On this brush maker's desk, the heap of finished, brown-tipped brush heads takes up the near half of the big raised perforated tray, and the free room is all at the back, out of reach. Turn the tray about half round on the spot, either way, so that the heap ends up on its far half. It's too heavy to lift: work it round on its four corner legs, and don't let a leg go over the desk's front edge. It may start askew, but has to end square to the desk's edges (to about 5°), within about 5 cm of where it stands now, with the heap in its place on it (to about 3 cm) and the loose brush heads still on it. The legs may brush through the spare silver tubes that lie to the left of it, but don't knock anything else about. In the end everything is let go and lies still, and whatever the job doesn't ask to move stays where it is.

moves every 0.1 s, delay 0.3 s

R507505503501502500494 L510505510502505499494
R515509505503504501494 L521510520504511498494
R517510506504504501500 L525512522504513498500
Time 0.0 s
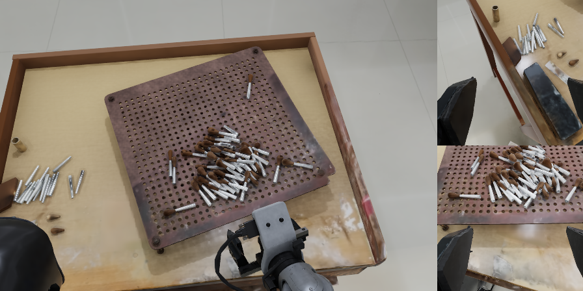C559 R514656306470557576593502536080e521651238 L374660306530558576593499464080e366657242

R521511507504505500494 L528515523504514499493e498506508
R521511508504505500494 L530515524504515498493e498505508
R519511507503505500500 L529512522505514498500
R519511507503505500494 L531512520505515497493
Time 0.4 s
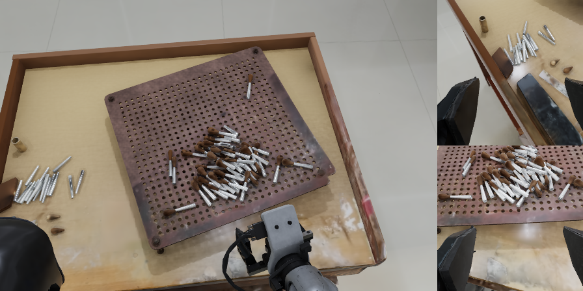C559 R518659307471554579594502533073e520653237 L379663312539554575589498455074e365660245

R521513508504505500494 L534512519505516497493
R519511507503505500500 L529510516504514498500
R519512508503505500494 L531510512504514499494
R519512510503505499495 L534511508504515498495
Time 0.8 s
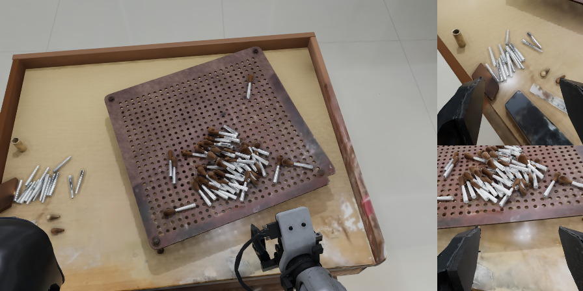C559 R525663309475550583596503527064e519657237 L391668319556547568579496438062e365663249

R517511509503504499500 L532508506504513499500
R517512509503504499494 L534508501503514499495
R517512510503504499494 L538507497504515500495
R516511510503504499500 L536506495504515499500
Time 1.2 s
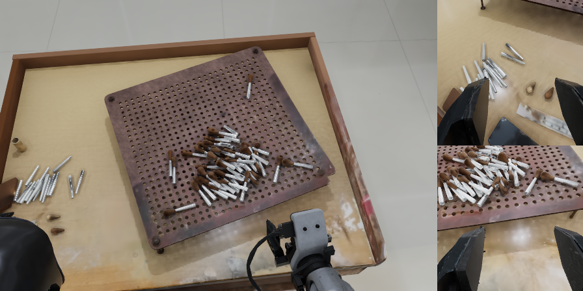C559 R531667312480546586598503521059e519660238 L401672322568543560568495427057e364665253

R515511510503504499495 L538506492503515499495
R515512511503504499500 L539506489503515499495
R515512511503504499500 L540506488503515500500
R515512511503503499495 L540506486503515500495
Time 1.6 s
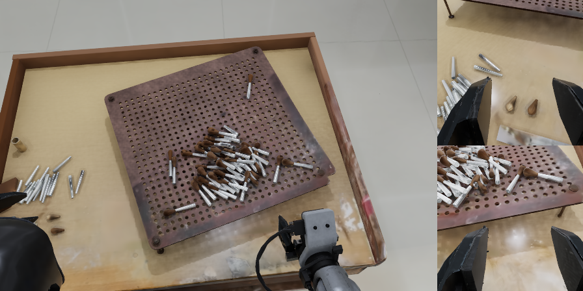C559 R536672315484543589599503516051e518663240 L413675321577540549556495417051e364666257

R514512511503503499495 L541506485503515500500
R514511512503503498500 L540506484502515499500
R513511512502504498495 L540506483502515499500e500500521
R514511512502504498500 L540506482502515499500e502501523
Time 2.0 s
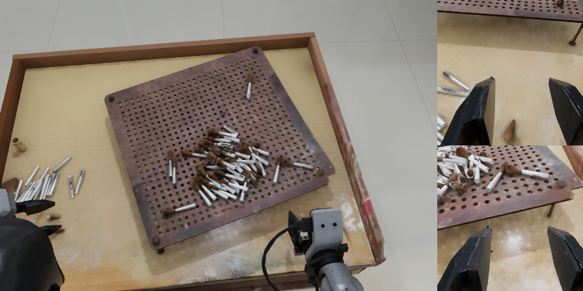C559 R542676319488540591599503512045e518666243 L426678317585538537541496409044e365667262

R513510511503503499500 L538506482502515499500
R509506508502502498500 L528504486501511499500
R507504507502501498500 L523504487500509499492
R505503507 L520504489501508500492
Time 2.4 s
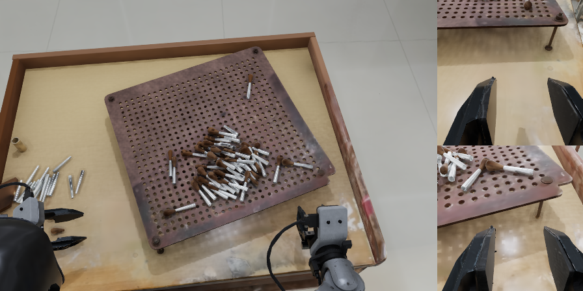C559 R546681323493537592600503507040e519669247 L439680312590536522525497403044e366668268

R506502507502501499500 L520502490502508500500
R505502505 L516502491502507501500
R503500505502500498500 L513501492502505500500
R502499505 L511500493502505500500
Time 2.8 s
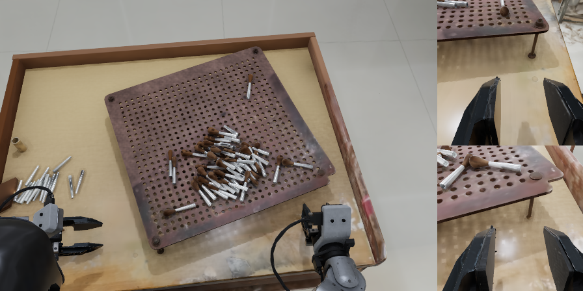C559 R549684325495537593600502504040e519670249 L446681309593535514516496401037e368671274

R501497505502500498500 L510499494502504500500
R501497504 L509498495503504500500
R501497504 L508499496503504500500e501497508
R502497505 L509498496503504500500e501496508
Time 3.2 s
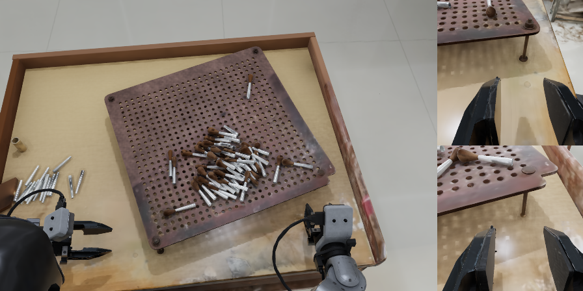C559 R551686326497536593600501503040e518671251 L449682307593535510512495401037e370673276

R501497505 L508497497503503499500
R500496504 L506496497502502499500
R499494503 L503495498502502499500
R499493503 L502495499
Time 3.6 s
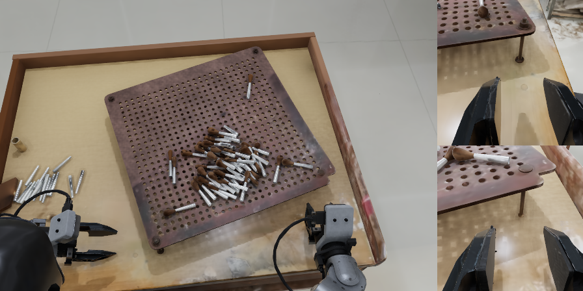C559 R552687326498536593600502502040e518671252 L451684306593536507509496400037e370673279

R499493503 L502495499
R499493503 L502495498503501499500
R499495502 L502496498
R499496501 L502497498
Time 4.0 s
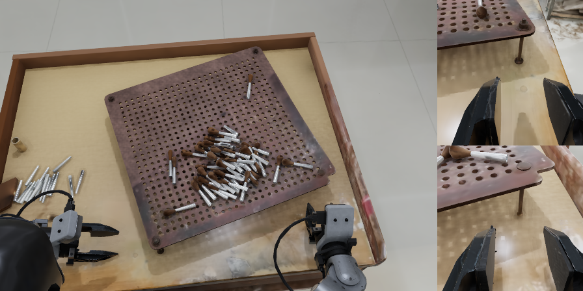C559 R552686327497536593600501502040e519671252 L451683306593536507509496400037e370673279

R499497501 L501498500
R499497501
hold
hold
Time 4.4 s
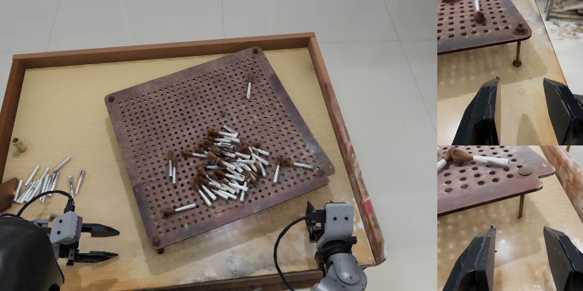C559 R551686327497536593600500503040e519671252 L452682305593535506508497400037e371673279

hold
hold
Le494486503
Le489473506
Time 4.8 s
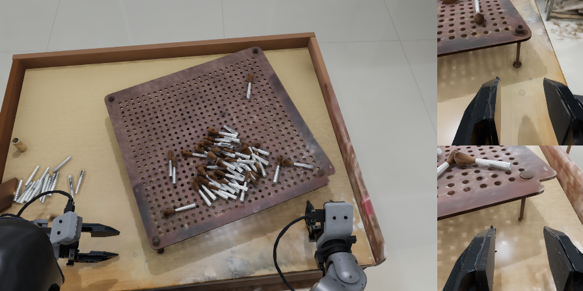C559 R551685327497535593600500504040e519671252 L452682305593535506508498400037e370671280

Le488463509
L501501498497500498500e491462510
Le494459511
L497502501497498500500e497456512
L496502503497497500500e501455513
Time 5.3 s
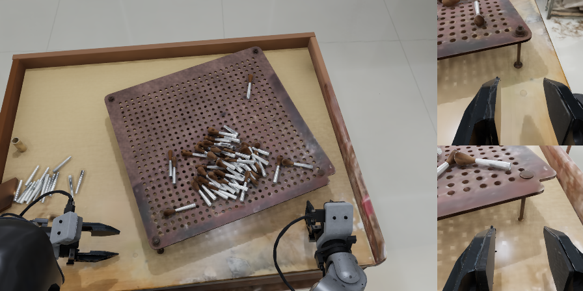C559 R551685327497535593600500504040e519671252 L452682305593535506507500400037e368664282

L495503505498496500500e505455514
L493503506498495500500e504466509
L492504506497494500500
L493500507499495500500
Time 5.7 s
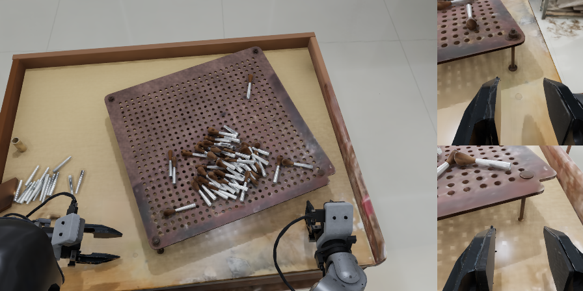C559 R551685327497535593600500504040e519671252 L454682304594535503503500400037e367653287

L497495508503497500500
L499494507504499500500
L499496505503499501500
L499498503
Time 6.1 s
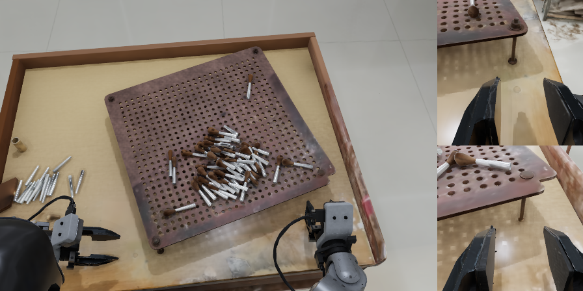C559 R551685327497535594600500504040e519671252 L452683304594535505508495400037e368647289

L499499501
hold
hold
hold
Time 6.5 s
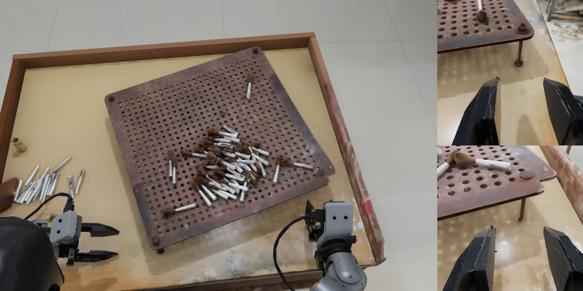C559 R551685327497535594600500504040e519671252 L452683306593535507509496400037e368646289

hold
hold
hold
hold
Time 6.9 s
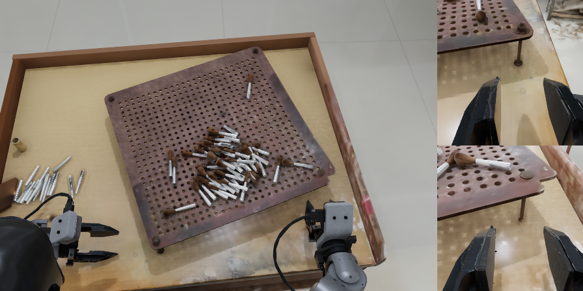C559 R551685327497535594600500504040e519671252 L452683305593535507509497400037e369645289

R502507508501501500500 L512508500501500501500
R503514516 L525517501501499502500
R504521521 L533524501501498504500
R503520511 L519518505501497504500
R502517510 L517513506501497503500
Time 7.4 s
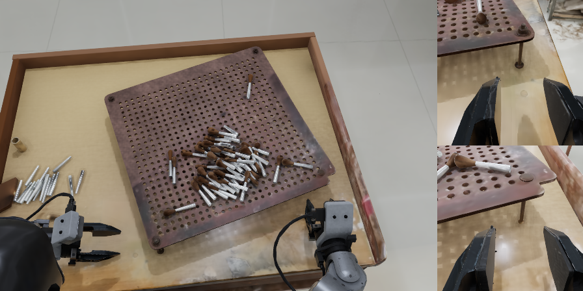C559 R551685329497533594600500504040e519671253 L454683305593535507508497400037e370646291

R501513512 L518509507501497502500
R500511515 L523509504
R500511512 L518507506501497502500
R500509509 L513505505
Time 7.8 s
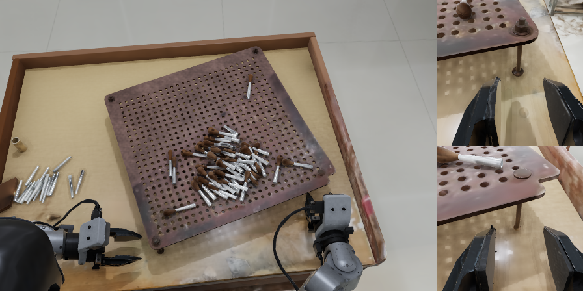C559 R553690335498533594600500502040e519672260 L464690304592538507509498400037e378652301

R499507508 L511503504
R499504507 L510501505
R498503507 L509500504
R499503506 L508499504
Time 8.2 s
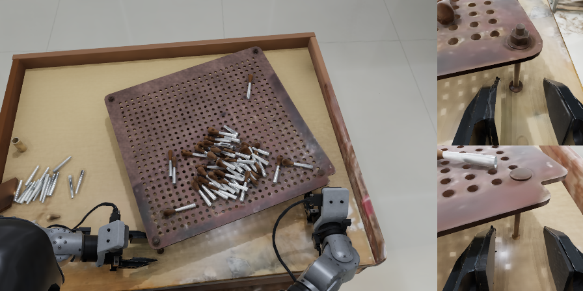C559 R553692338498534594600501502040e519672264 L470692305591540509511499401037e384655305

R498503506 L508499504
R498502506 L509498504
R498502506 L508498504
R498502505 L506498503
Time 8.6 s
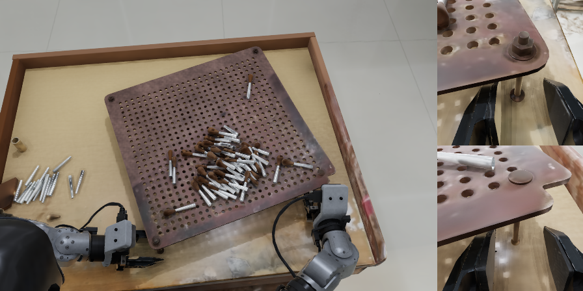C559 R553692340498534594600501502040e519672266 L472693305591540509511499401037e387656307

R498502503499499500460 L503498503501500500475
R498502502500499499460 L502497503501500500475
R498502502500499499474 L502497502501500500486
R501502502500501499490 L502497502
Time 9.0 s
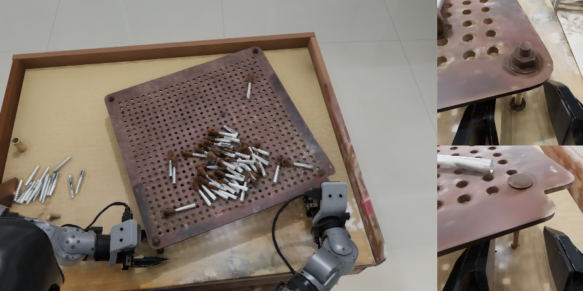C559 R553692341498534594600501502026e519672267 L474693306591541510511499401026e389656307

R500502502499501500490 L502497501
R500501502499501500490 L502498501
R500501502
R500501502
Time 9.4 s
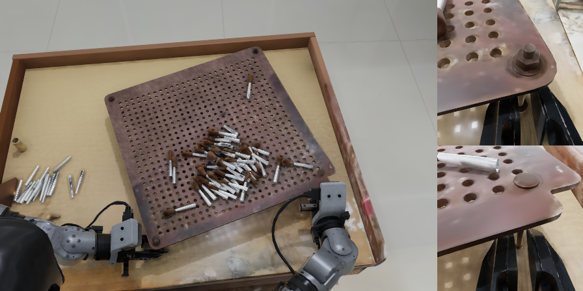C559 R553692341496534594600500504010e519672267 L474692306591541510511499401012e389656308

R500501502
R500501502
R500501502
R500501502
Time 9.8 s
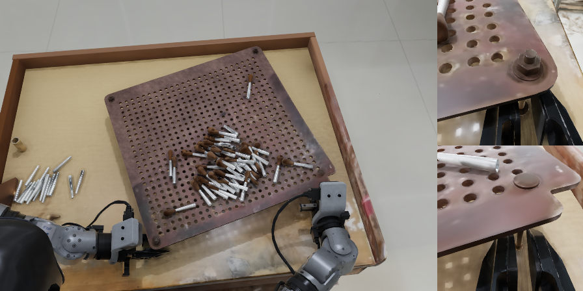C559 R553692341497534594600500503010e519672267 L475692306591540510511500401012e389656308

R500501502
R500501502
R500501502
R499501502 L500500499
R498501503500500500490 L500499497499501500500
R494500503501499501490 L501499494499502500500
R491499504502497501490 L501499491499503499500
R486497505503496502490 L502499486498504499500
R481495507504494503490 L503499482498506499500
R477494508504492504490 L503499477497507499500
R472493509504490505490 L503499473496508499500
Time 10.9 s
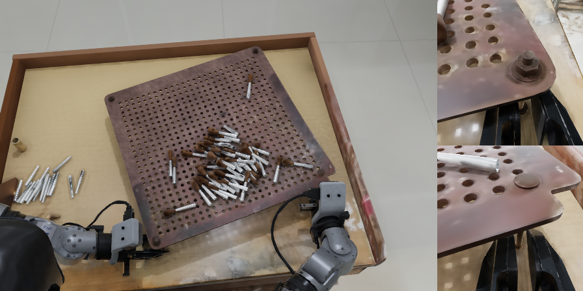C559 R553692341497534594600500503010e519672267 L475692306591541510511500401012e389656308

R468493512504487504490 L502498469496508498500
R464493514504485504490 L500498467495507498500
R466493514504485504490 L500499469496507498500
R467493514504485503490 L500499471496507498500
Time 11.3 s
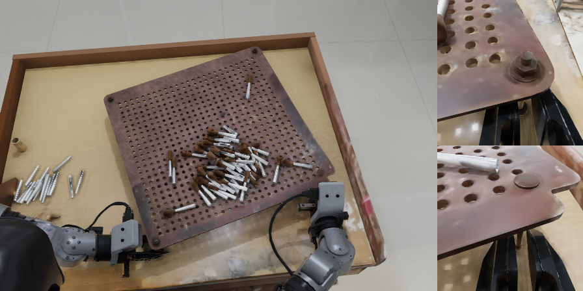C559 R552692341499534594600500502010e518673266 L474692305591541511512500401013e389656308

R469493514504486503490 L500499474496507499500
R471493513504487503490 L500499477496506499500
R473493511504488503490 L500499478496505499500
R474493511503488503490 L500499478496505499500
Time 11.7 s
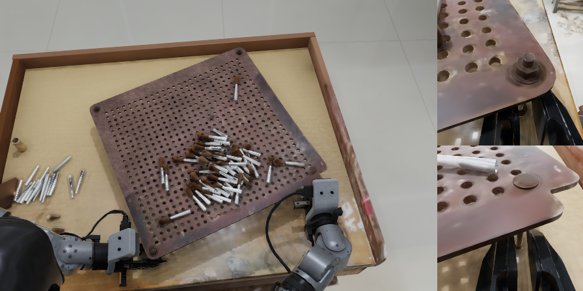C559 R548692343492533594600501508011e518673267 L474692301591541510511499401013e389657307

R473493511503488502490 L500499478496505498500
R473493512503488502490 L499499478496506498500
R474493511503489502490 L500499478496506498500
R476493510504490502490 L501499480496506499500
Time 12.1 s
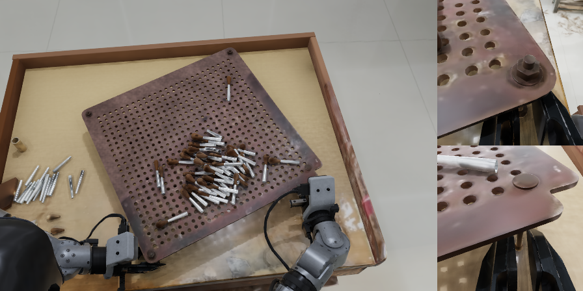C559 R546692345488533593599501513011e518673268 L473692300591541511513499401013e389657307

R478493508504491503490 L502499481496506499500
R479493507504491503490 L502499482497506499500
R479494507503491503490 L502499481497506499500
R479494508503491503490 L502499481496506499500
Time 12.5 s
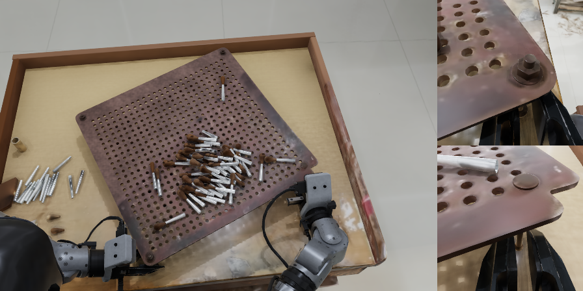C559 R544692346486534593599501515011e518673269 L473692299591540511513499401013e388657307

R479494507503491503490 L502499482496507499500
R480493507504492502490 L502499482496507499500
R480493507504492502490 L502499482496507499500
R490497504502496501526 L501499491499504499524
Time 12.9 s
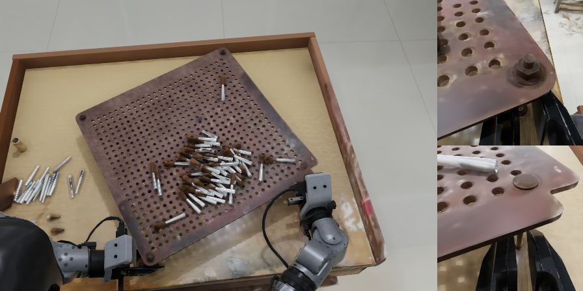C559 R544692346486534593599501515011e518673269 L473692299591541512513499401013e389657307

R500501500500500500526 L500499500501501500524
R500497487500500500520 L485497505502498500513
R502495474 L470494508502496500500
R496488468 L462492503
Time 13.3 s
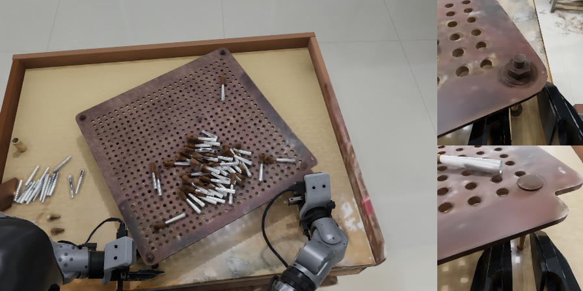C559 R543692346484533593599501517024e518673268 L473692297591541508510498401029e387657306

R483485474503496501500 L467494504499501498500
R475487476503494501500 L471495513499501498500
R470489478503493501500 L472495521499499498500
R468490479503494501500 L473497527500498499500
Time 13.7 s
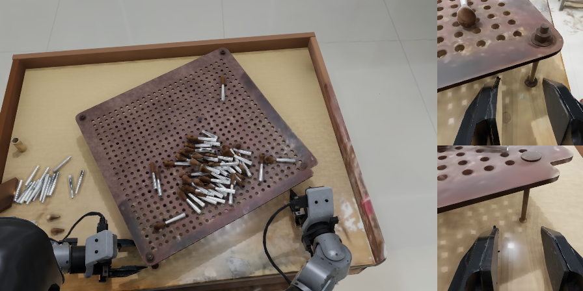C559 R543692335485536592599501516035e518674258 L461690302590541515516500401035e378652300

R467491479502494501500 L475498529500497498500
R466492479502494500500 L476498531499497498500
R478493487502495500500 L484498521
R478494487501495500500 L484498523499496499500
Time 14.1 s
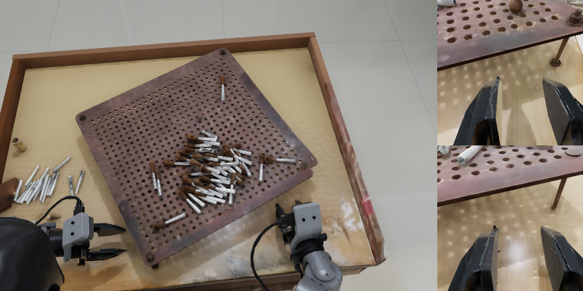C559 R532690327478534591597501523035e515675248 L452689311590540517518500402035e371648293

R475496484500494500500 L482498527499495499500
R468496479501492500500 L476497536500492499500
R478497486501494501500 L484498525500494499500
R477496486501492501500 L484497525500492499500
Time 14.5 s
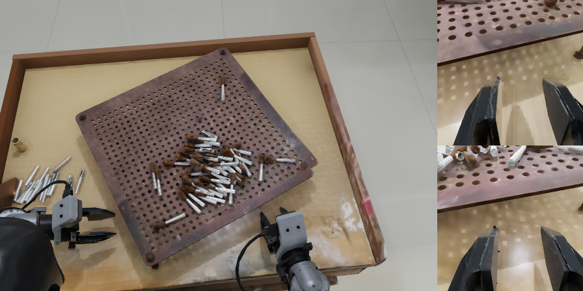C559 R525688323473534590596500528035e512675242 L447688318590539519521500402035e369646290

R473497483500491501500 L482497529500489498500
R467497478501489500500 L477496536500487498500
R465496478501486500500 L475496539500483498500
R463497477501483500500 L474497540500481498500
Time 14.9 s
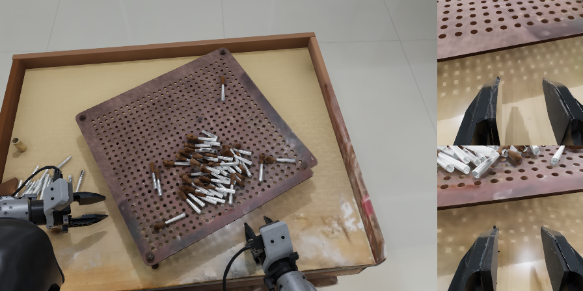C559 R517687317466534588593500536035e509674236 L441688327588539526528499404035e369646290

R471499482500486500500 L481497530500485499500
R472501482500486501500 L481498530500483499500
R470501482499484501500 L481498530500481499500
R467501479499481501500 L479497535501477499500
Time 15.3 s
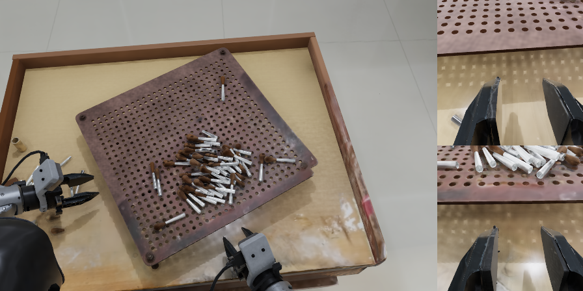C559 R504686310451533581585499552035e506672231 L433687341582537543547499412035e369646290

R466501478499480500500 L478497535500476499500
R465501478499480500500 L478497535500476499500
R466501478499481500500 L478497534500478499500
R475501484499486501500 L483496525501484499500
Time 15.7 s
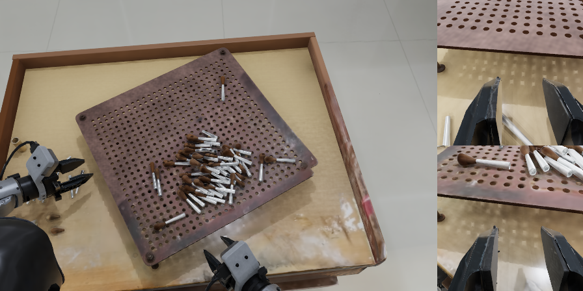C559 R494685304436533569573499568035e505671229 L428686351571536561566499424035e370646291

R479501486499491501500 L484496522501489500500
R482501488499495501500 L486495520501492500500
R482500488499496501500 L487496520501494500500
R485500491499497501500 L489496517501495500500
